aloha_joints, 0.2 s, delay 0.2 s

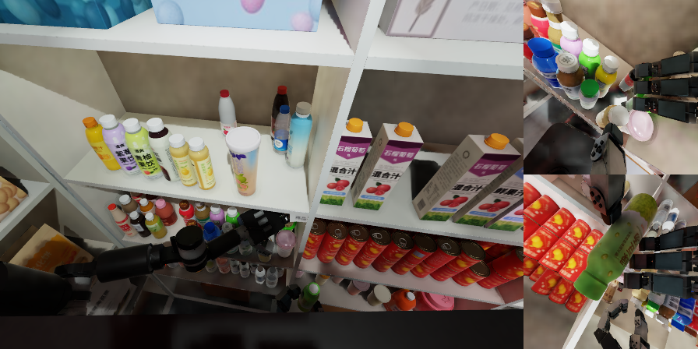R joints 68 -89 -101 -77 -120 -22 4, 252 -166 76, 86 -50 -10, -51 -86 -6, 27, tips -112 -60 135, -119 -122 124, -81 -124 122, -49 -131 117. L joints -96 -77 151 -87 -114 -25 126, 434 -23 190, 18 28 -94, 95 -31 9, 53, tips -111 62 133, -115 121 139, -92 141 134, -68 159 126. Torso joints 356. Base. Camera 40 0 951, 68 -1 -74, -1 -100 0
[-1.678, -1.342, 2.634, -1.515, -1.988, -0.435, 2.200, 0.47, -0.111, 0.062, 0.133, -0.115, 0.121, 0.139, -0.092, 0.141, 0.134, -0.068, 0.159, 0.126, 1.185, -1.557, -1.756, -1.342, -2.100, -0.383, 0.063, 0.24, -0.112, -0.060, 0.135, -0.119, -0.122, 0.124, -0.081, -0.124, 0.122, -0.049, -0.131, 0.117, 0.356, 0.000, 0.000, 0.000]

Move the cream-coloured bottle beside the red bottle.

[-1.682, -1.339, 2.634, -1.513, -2.008, -0.424, 2.208, 0.46, -0.111, 0.062, 0.133, -0.115, 0.121, 0.138, -0.092, 0.141, 0.134, -0.067, 0.159, 0.126, 1.185, -1.558, -1.756, -1.342, -2.100, -0.383, 0.063, 0.22, -0.112, -0.059, 0.135, -0.119, -0.122, 0.125, -0.081, -0.124, 0.123, -0.048, -0.130, 0.117, 0.356, 0.000, 0.000, 0.000]
